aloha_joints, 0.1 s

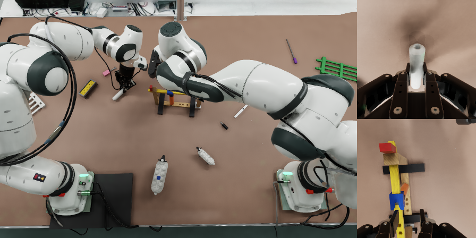R joints 79 37 -31 -86 20 118 -37, 406 45 181, 0 -1 -100, 99 -16 0, 37. L joints -19 39 -10 -103 14 112 4, 466 327 24, -38 32 -87, -65 -76 0, 22. Camera -85 30 1055, 34 0 -94, -1 -100 0
[-0.324, 0.675, -0.166, -1.801, 0.251, 1.950, 0.068, 0.25, 1.375, 0.643, -0.543, -1.509, 0.344, 2.057, -0.647, 0.42]

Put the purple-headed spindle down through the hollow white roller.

[-0.340, 0.409, -0.196, -2.039, 0.254, 1.979, -0.046, 0.00, 1.336, 0.603, -0.601, -1.578, 0.349, 2.117, -0.650, 0.42]
